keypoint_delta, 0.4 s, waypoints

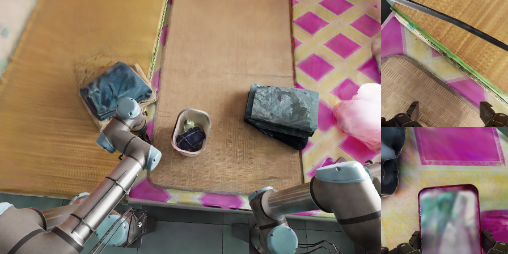R 783 1217 180, 0 100 1, -81 0 -59, 86. L -216 1074 349, 0 100 0, -54 0 84, 87. Camera 1253, 0 94 34, 100 0 0

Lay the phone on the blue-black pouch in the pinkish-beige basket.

R438383515468500476533500523 L500500500498500504503500496
